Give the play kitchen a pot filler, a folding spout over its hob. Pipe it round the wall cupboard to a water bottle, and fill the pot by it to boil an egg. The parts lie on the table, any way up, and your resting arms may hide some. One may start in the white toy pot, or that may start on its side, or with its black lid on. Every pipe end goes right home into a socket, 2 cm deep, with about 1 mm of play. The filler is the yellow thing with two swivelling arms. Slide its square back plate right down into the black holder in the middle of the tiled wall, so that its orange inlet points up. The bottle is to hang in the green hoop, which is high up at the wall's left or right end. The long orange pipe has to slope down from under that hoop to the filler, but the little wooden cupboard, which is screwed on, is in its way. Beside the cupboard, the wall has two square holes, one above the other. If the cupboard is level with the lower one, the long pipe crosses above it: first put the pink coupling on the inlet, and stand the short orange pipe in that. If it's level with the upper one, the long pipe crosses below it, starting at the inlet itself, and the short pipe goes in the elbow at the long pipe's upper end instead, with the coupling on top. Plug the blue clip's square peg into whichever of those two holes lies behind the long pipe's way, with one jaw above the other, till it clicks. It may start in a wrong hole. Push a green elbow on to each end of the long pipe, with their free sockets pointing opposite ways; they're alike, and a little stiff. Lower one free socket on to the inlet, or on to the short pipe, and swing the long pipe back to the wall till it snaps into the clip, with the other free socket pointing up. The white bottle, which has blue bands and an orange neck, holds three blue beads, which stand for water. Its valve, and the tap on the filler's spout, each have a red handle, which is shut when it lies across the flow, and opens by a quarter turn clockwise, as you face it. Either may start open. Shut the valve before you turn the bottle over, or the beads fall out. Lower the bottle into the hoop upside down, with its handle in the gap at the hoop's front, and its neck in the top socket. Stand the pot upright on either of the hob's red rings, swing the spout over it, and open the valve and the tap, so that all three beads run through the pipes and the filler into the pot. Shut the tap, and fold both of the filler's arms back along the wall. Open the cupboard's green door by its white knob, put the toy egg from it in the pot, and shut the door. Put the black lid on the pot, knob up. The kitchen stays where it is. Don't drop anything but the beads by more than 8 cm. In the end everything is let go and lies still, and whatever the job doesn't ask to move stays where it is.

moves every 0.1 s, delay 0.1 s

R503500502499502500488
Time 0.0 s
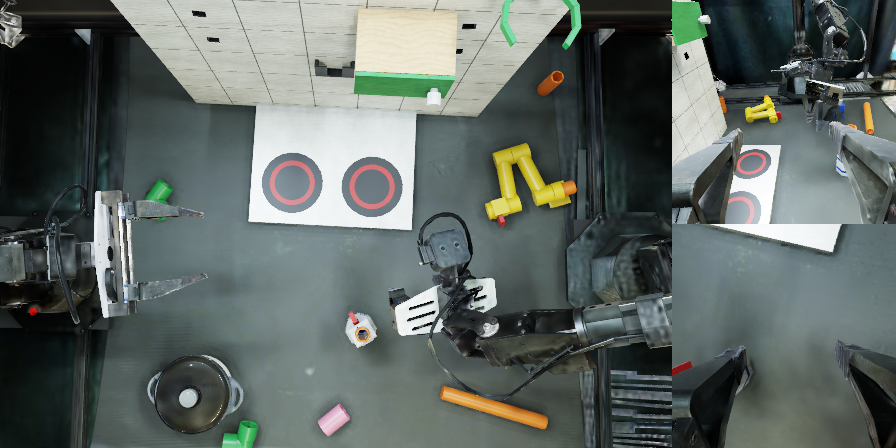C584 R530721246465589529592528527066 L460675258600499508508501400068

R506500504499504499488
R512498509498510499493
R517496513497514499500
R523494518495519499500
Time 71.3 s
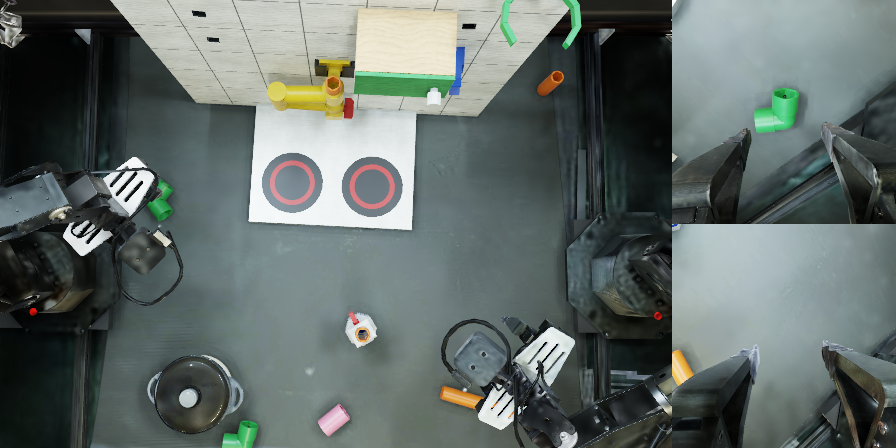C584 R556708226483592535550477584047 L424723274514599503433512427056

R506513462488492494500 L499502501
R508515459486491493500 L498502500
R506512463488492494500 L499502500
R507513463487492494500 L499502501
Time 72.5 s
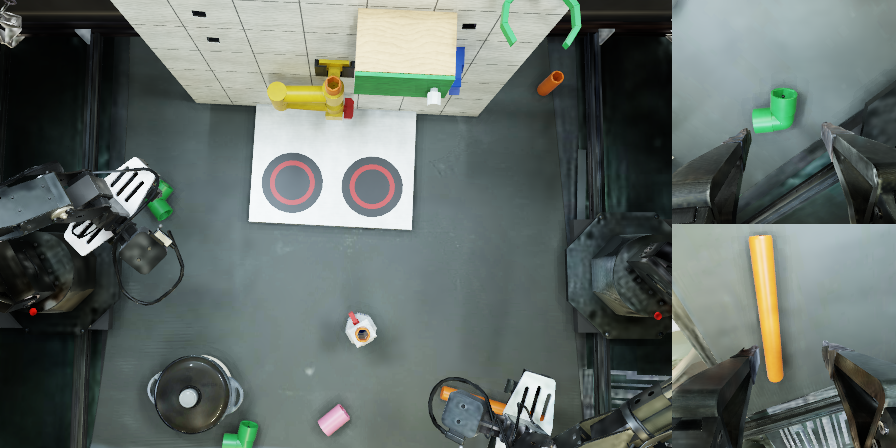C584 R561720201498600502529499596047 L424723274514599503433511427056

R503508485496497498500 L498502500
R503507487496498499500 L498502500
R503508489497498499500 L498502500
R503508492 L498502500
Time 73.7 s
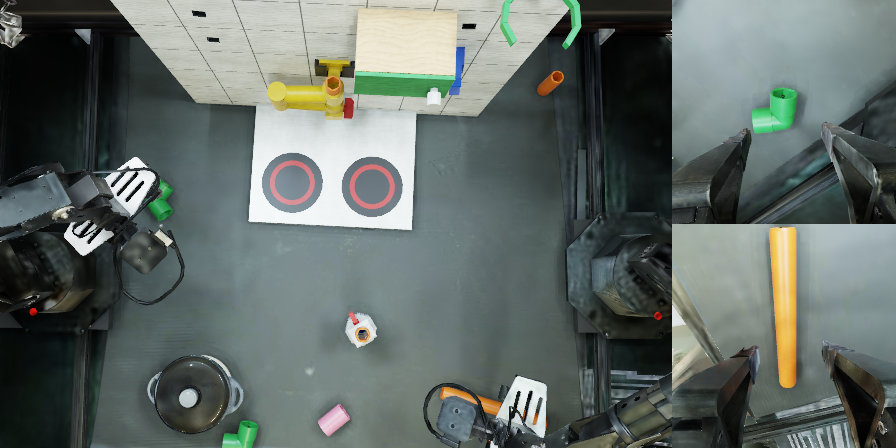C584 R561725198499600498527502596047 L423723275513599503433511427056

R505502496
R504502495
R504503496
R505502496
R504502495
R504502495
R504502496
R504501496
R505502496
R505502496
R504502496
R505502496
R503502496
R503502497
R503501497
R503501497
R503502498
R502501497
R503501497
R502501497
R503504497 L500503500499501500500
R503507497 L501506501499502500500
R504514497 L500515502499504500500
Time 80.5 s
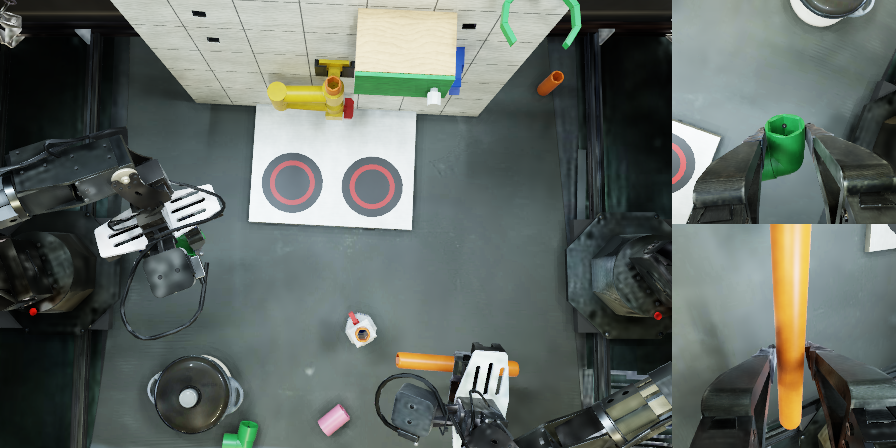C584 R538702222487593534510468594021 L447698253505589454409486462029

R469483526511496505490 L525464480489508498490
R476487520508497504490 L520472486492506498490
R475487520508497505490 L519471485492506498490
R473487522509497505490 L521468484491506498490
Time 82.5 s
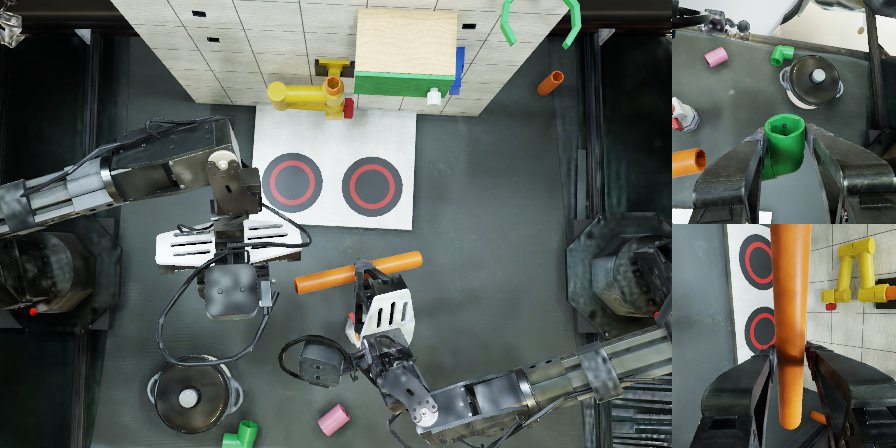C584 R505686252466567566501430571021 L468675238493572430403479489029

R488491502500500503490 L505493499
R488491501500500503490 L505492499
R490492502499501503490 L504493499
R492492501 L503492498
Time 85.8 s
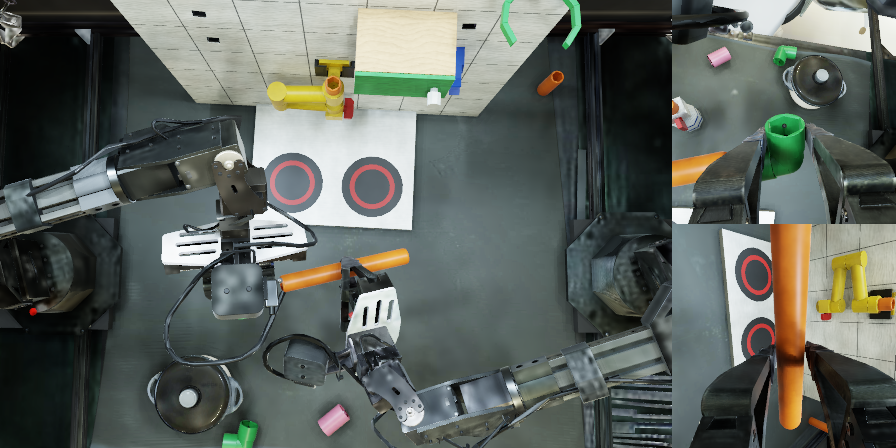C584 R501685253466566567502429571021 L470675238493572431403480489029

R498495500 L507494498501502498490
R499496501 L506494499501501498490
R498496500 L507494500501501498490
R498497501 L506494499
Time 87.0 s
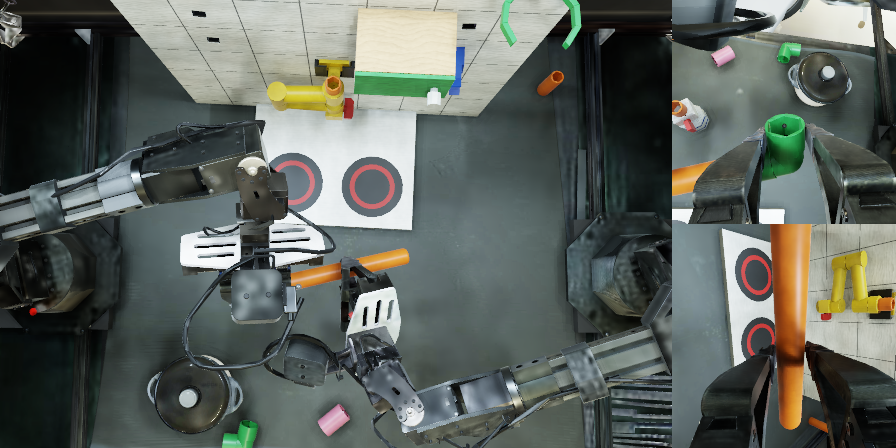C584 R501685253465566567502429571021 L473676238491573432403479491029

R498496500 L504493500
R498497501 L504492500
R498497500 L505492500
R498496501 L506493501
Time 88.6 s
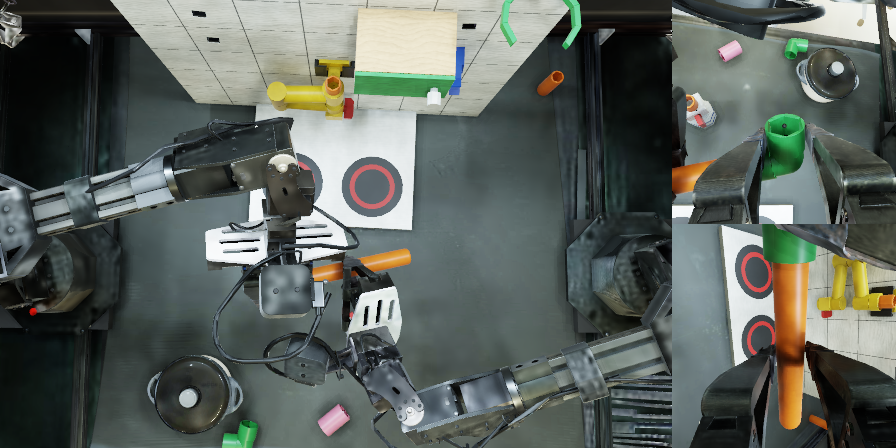C584 R502685253467567567502430571021 L478678239489573433403477492029

R496494500
R497494500 L501498500
R497495501 L501498500
R497495500 L501498500500500499518
R497494501 L501497500500500499518
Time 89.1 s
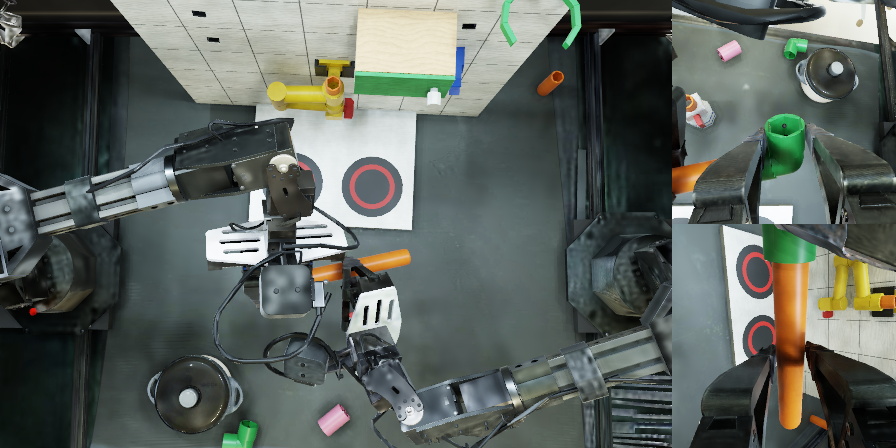C584 R502685253466567566502430571021 L478678239488573433403477492030

R497494501 L501497500500500499516
R498495500 L500495500
R499496500 L500494500
R499496500 L500493500
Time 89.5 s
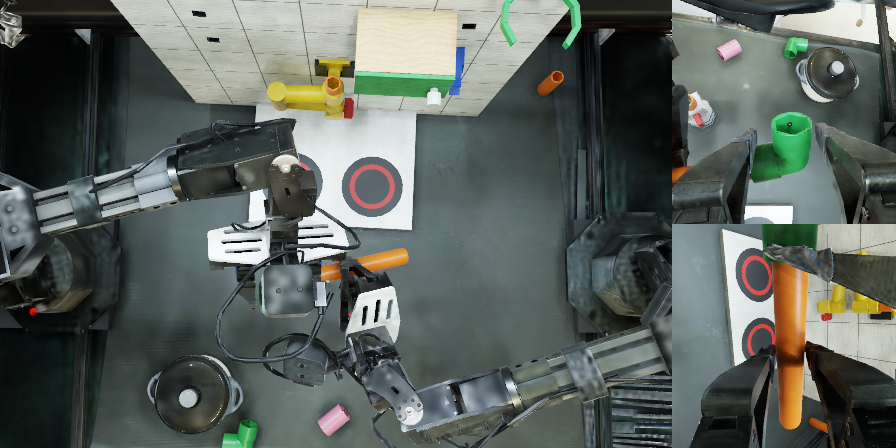C584 R501685253465566566502430571021 L478679239488573433403477492046

R499496500 L501490504
R500495500 L501485508
R500497500 L501477514500500497500
R500497500 L501472519501499497500
R500497500 L491469516502501495510
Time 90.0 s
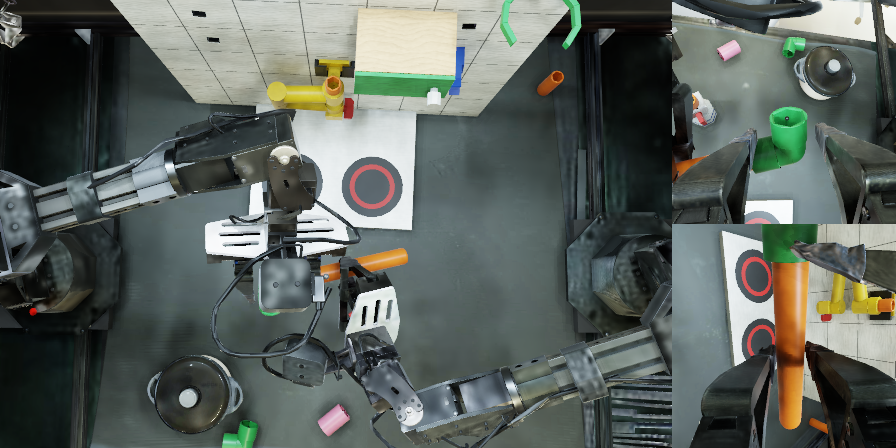C584 R501684253465566566502430571021 L478674242488573433403478493046

R500498501 L482469511503502493510
L471470501505505490506
L463473493506507488500
R501498501 L465481491505507490500
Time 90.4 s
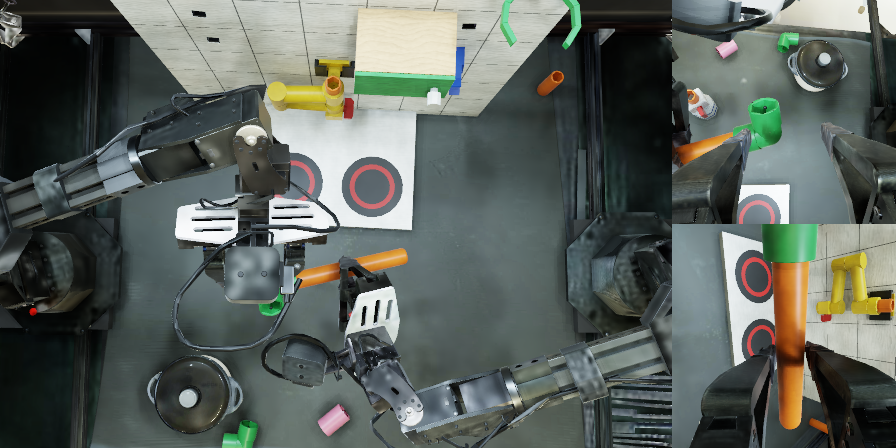C584 R501684253465566566502430571021 L471666244491577437401486497055

L465488486505509490500
R500498500 L464493482506512490500
L469495483506511492500
R501498501 L469500482505512492500
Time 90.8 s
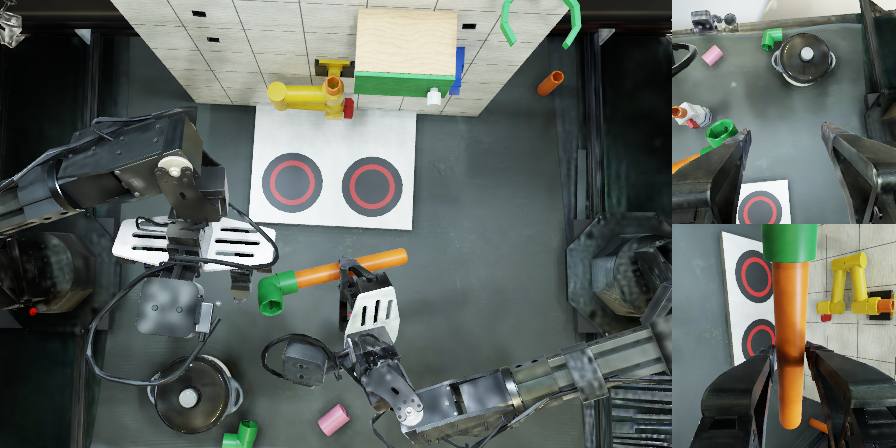C584 R501684253465566566502430571021 L459664239492582443400497509055

R500498500 L468506480505515493500
R500498501 L475505484504512495500
R501498501 L476509483504514496500
L475514481504517496500
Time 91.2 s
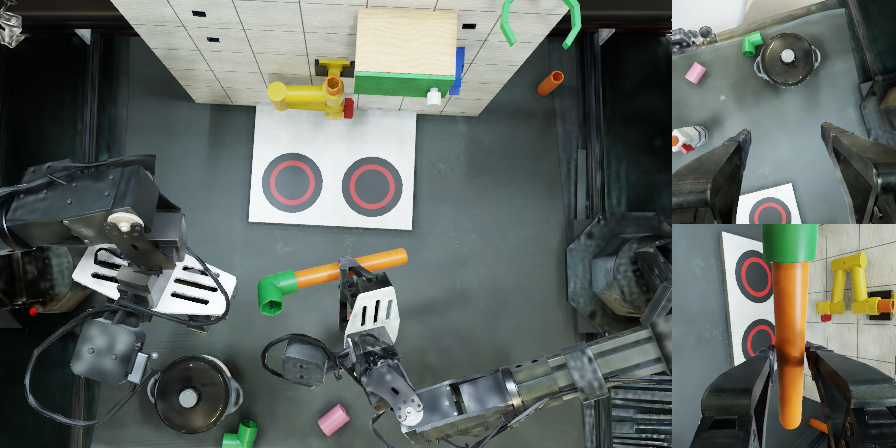C584 R501684253465566566502430571021 L450666233489585449403502525055

L473518478505520497500
L473521477505521498500
L475523478504522499500
R501498501 L478524479504522500500
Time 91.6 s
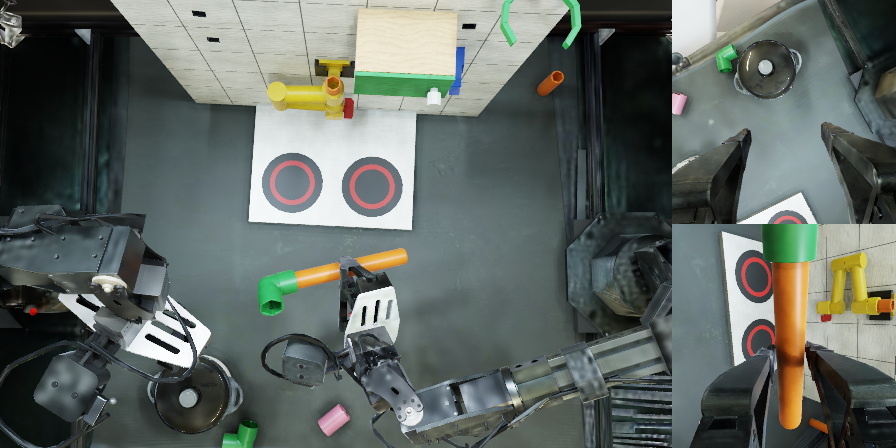C584 R501684253465566566503430571021 L440675225478588459415503552055

R500498500 L481525481504522501500
L483526482504522502500
L486528482504522503500
L489529482505521503500
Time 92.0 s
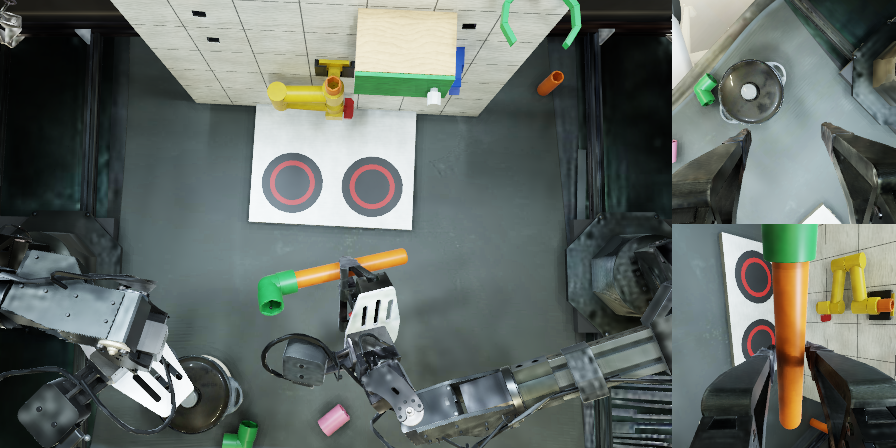C584 R501684253465566566503430571021 L435683218467590470432500573055

L493530482505521503500
L496531482505522504500
R499500498501498499490 L501532480505522504500
R497500497502496499490 L504532479505522503500
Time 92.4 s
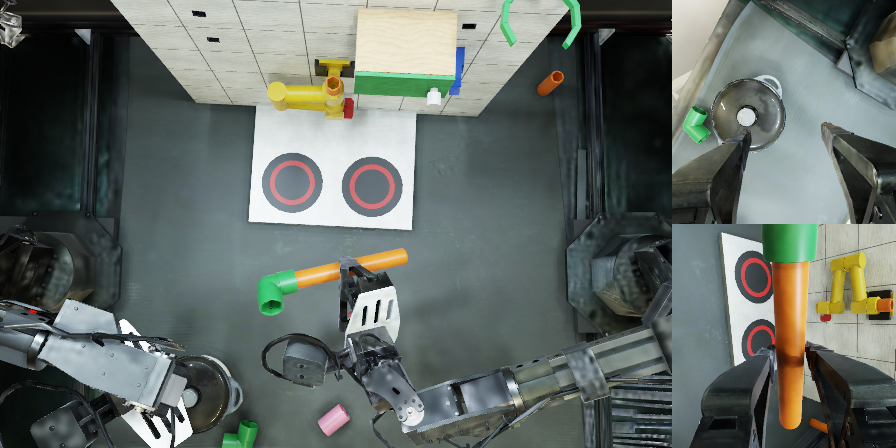C584 R501684253464566566503430571021 L434694212457589485454493589055

R494500493504491497490 L509531477504521501500
R492501491505488496490 L515528475503519500500
R493502490504489496490 L515520480502514499500
R493502488505489495490 L517518480501513499500
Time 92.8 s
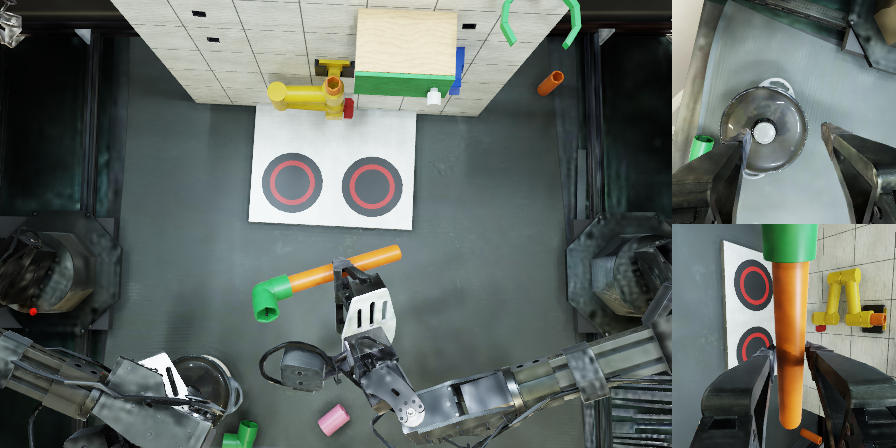C584 R498683252460564565495427568021 L437704205454589497473489596055

R492503486506487495490 L521519477501513497500
R492503485506486494490 L522520475501513497500
R491505485506486494490 L523519473500513496500
R491506484506485494490 L526518473499512496500
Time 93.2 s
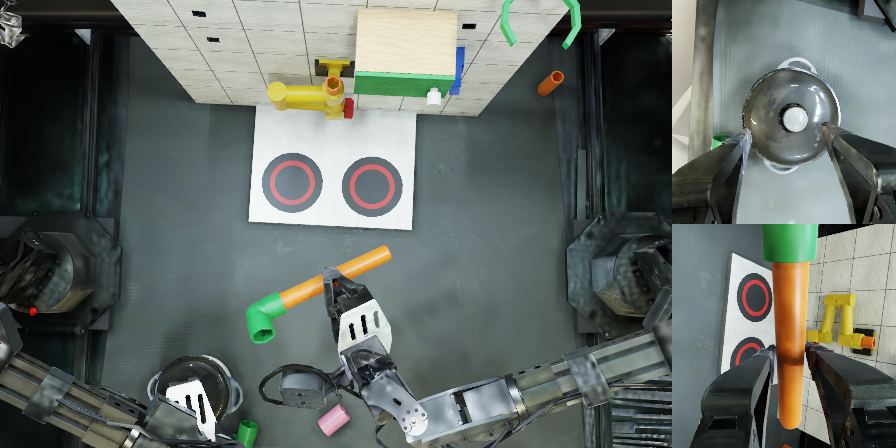C584 R495682248453562563483424562021 L443711197456590505488489599055

R491507485506485494490 L527517471498512495500
R495507488504490495490 L519510480499508496500
R494506488505489495490 L519509480499507496500
R493506486506487494490 L522511476498508495500
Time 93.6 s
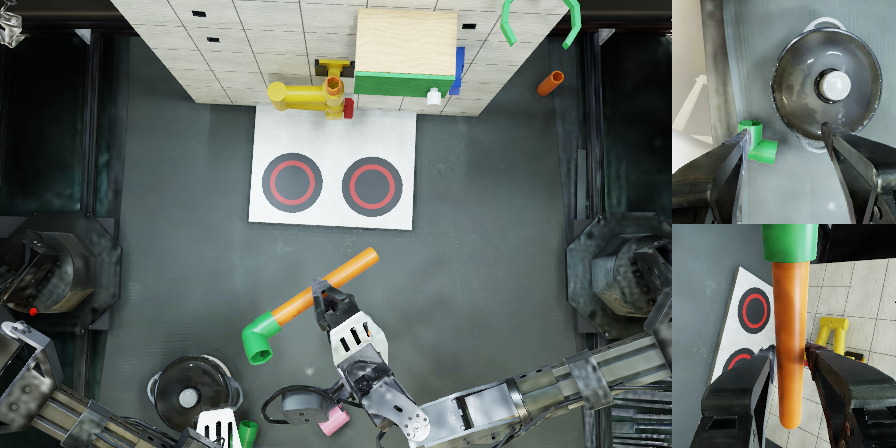C584 R492682245448561560472421555021 L450718190460591509499490600055

R492507486506487494490 L523512475498508495500
R490506483506484494490 L520512477497507494500
R489507482507483493490 L516510481497506495500
R492508484506486494490 L512506486498504496500
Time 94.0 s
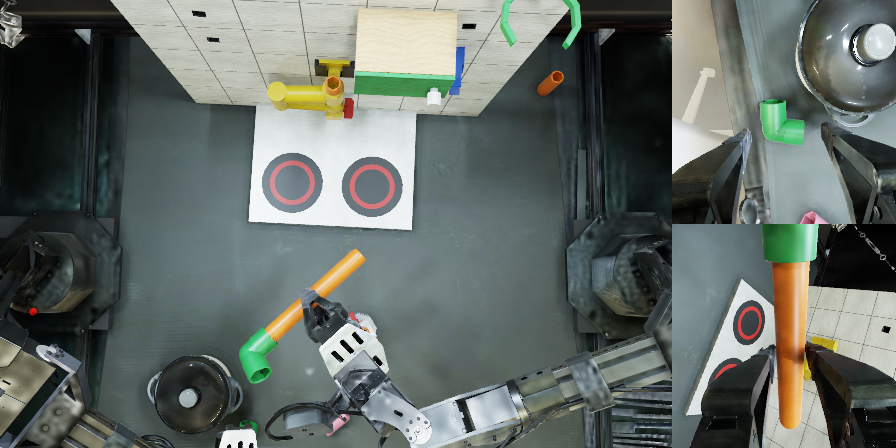C584 R488682241441559554458420542021 L457724182465593510508492599055

R493507484506487495490 L507503491499503497500
R493509484506487494490 L504501495499502497500
R492508484506486494490 L502501497499501497500
R495508489504491495490 L501499498
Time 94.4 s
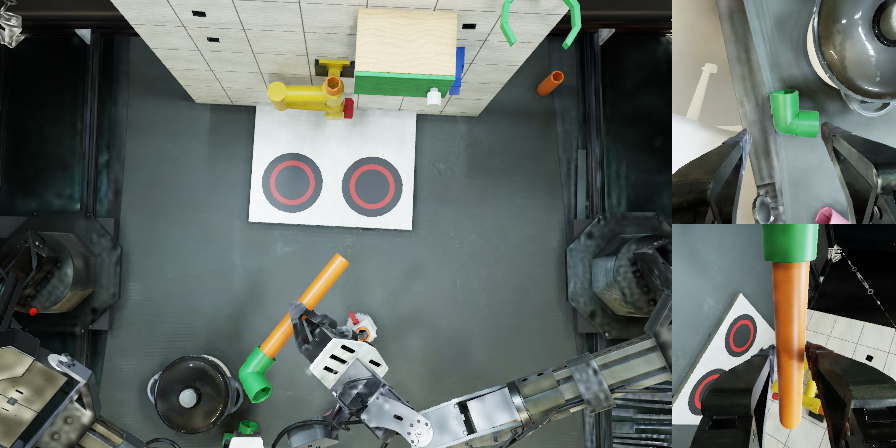C584 R485682238436559550451419532021 L458726180467594509509493599055

R496508489503492496490 L500498500
R497509489503492496490 L499498501
R495509489503491495490 L499498501
R496510490503492495490 L499497501
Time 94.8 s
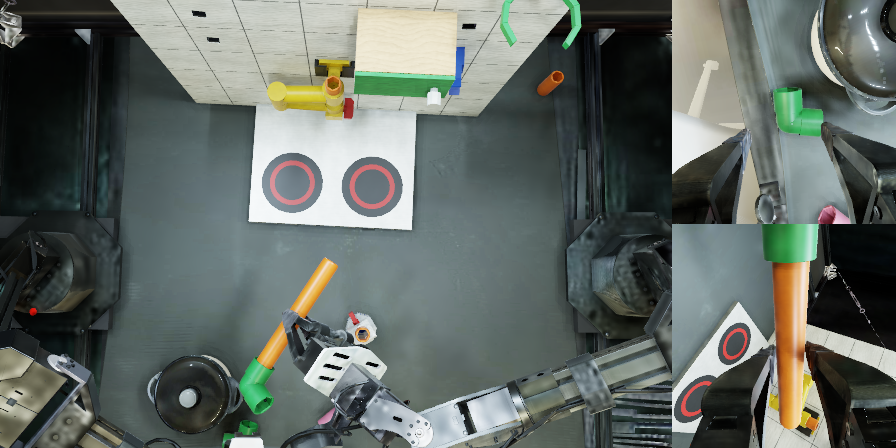C584 R483682235433559546446419525021 L458727180467594509509493599055

R496509491503493496490 L499497501
R496508491503494497490 L500496501
R497508492502495497490 L500496501
R499509495501497497490 L500496501
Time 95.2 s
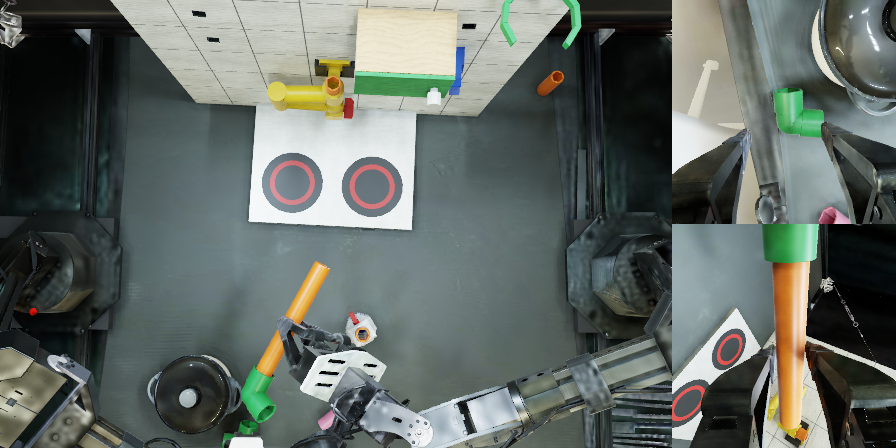C584 R482682234432559544444420519021 L458727180467594509509494599055

R500510495501498497490 L500496502
R500509497 L500496501
R500509496 L500496501
R500509496 L500496501
R500510496 L500496501
R500509496 L500496501
R500509496 L499496501
R500509496 L500496501
R500509496 L500496501
R500509496 L500496501
R500509496 L500496501
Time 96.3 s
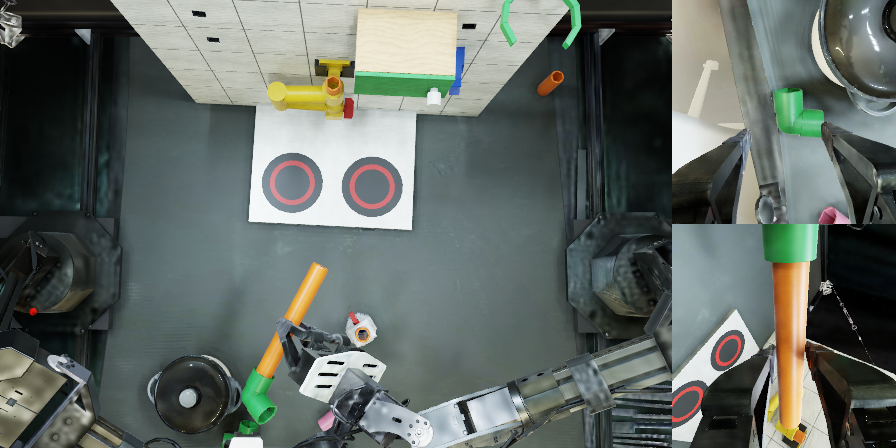C584 R482682233432559543443420519021 L458728180467594509509494599055

R500508496 L500495501
R500505497 L500495501
R501505496 L500496501
R500503497 L500496501
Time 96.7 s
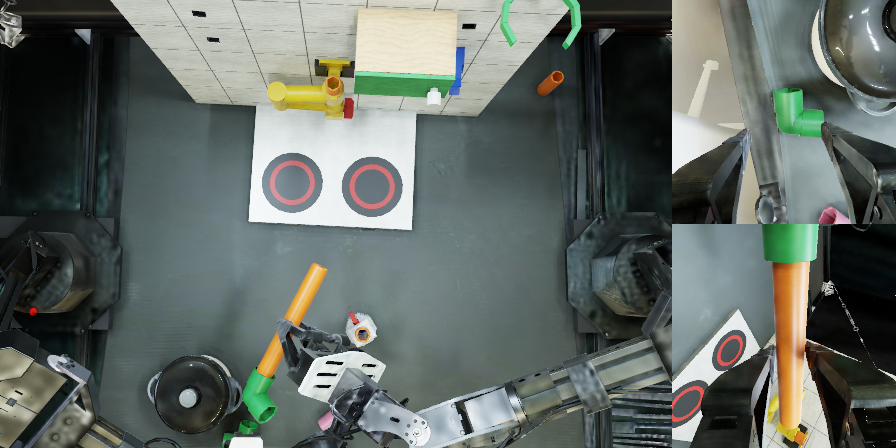C584 R482683233432560543442421518021 L458728180467594509509493599055

R500503497 L500496501
R501504497 L500496501
R501502497 L500496501
R500503497 L500496501
R500502497 L500495501
R500502497 L500496501
R500502497 L500496501
R500501497 L500495501
R500502498 L500496501
R500501498 L500496501
L500496500
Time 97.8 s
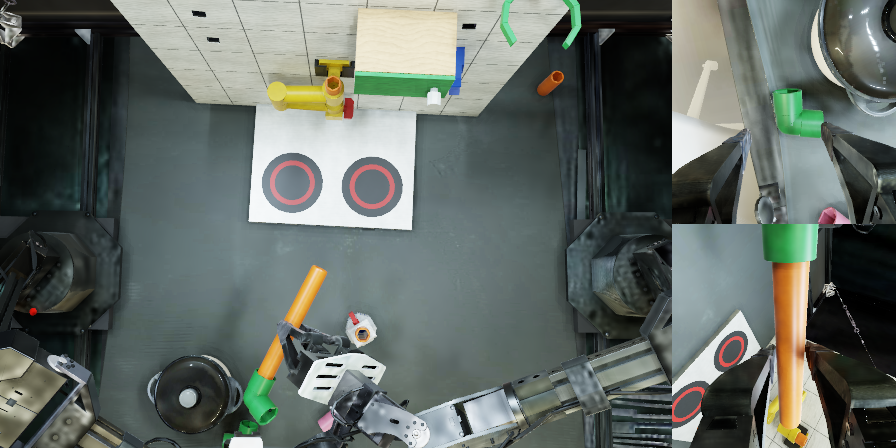C584 R482684232432560543441421518021 L458728180467594509509493599055

L501495500
L501495501
L499499502
L498502502500501500500
L495508503501501501500
L494514504503500501500
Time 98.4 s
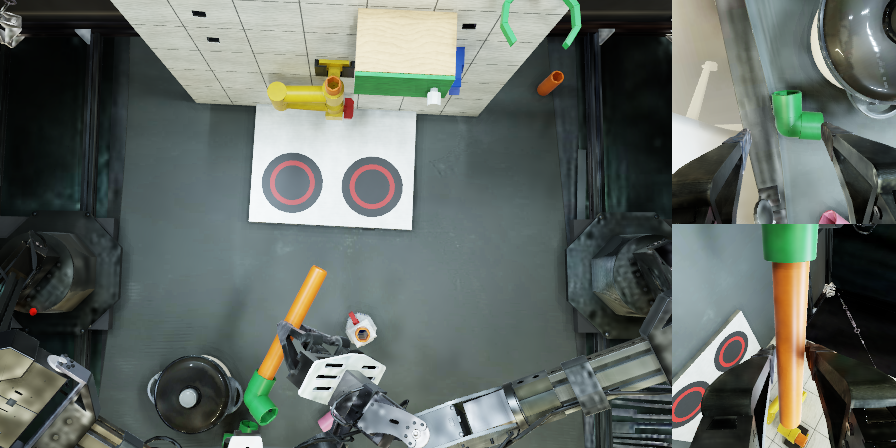C584 R482684232432560543441421518021 L457729180467594510510493599055

L495511504
L495512503
L496511503502500500500
L496511504
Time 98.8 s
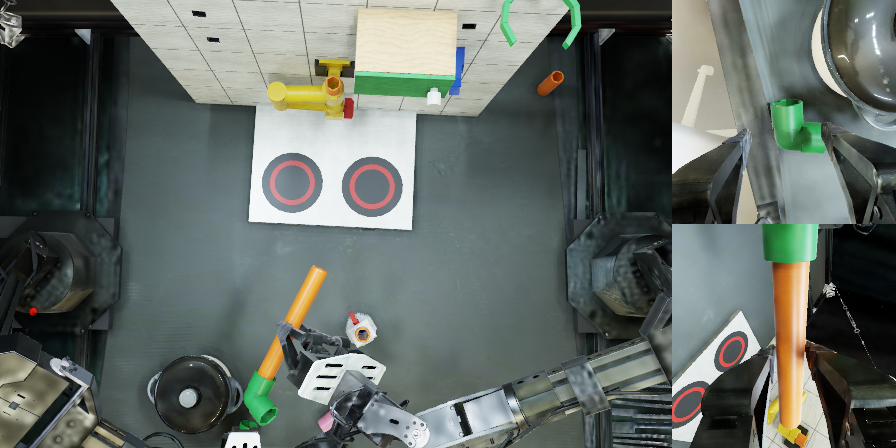C584 R482684232432560543441421518021 L455734181466593512511491599055

L496509504
L497505503
L498505502501499501500
L497506502
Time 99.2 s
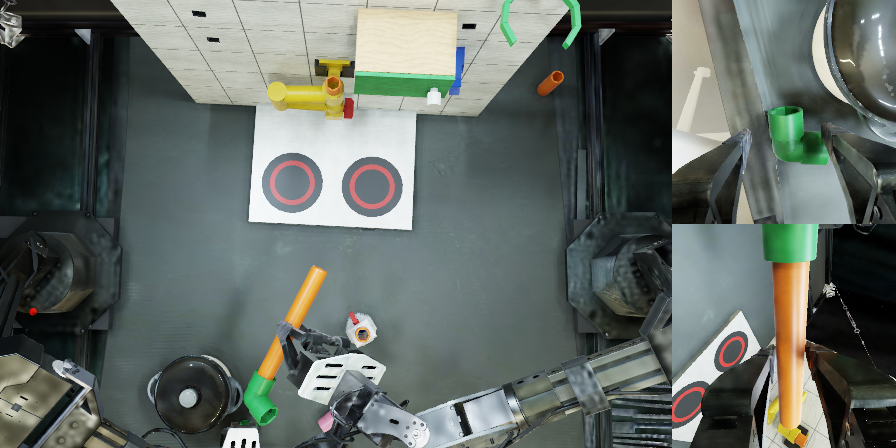C584 R482684232432560543441421518021 L454736182466593513511490599055

L496507502
L497505502
L498504502
L498503502
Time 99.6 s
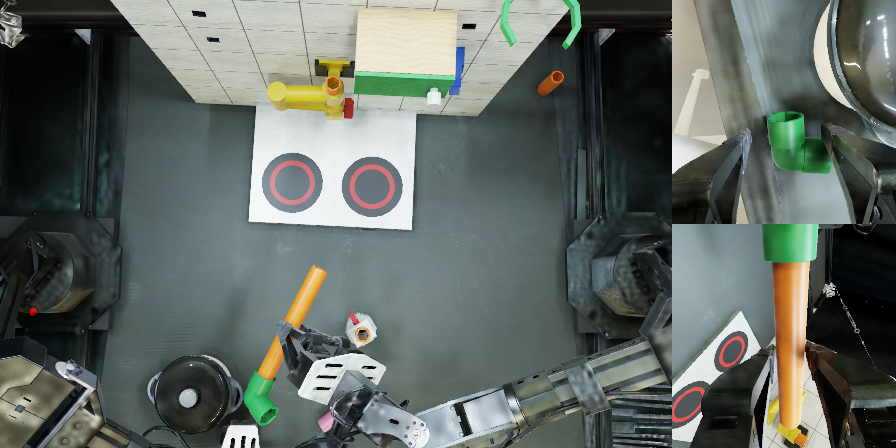C584 R482684232432560543441421518021 L453739182465593513510490599055

L499502501
hold
L498499501501500500460
L499499501501500500460
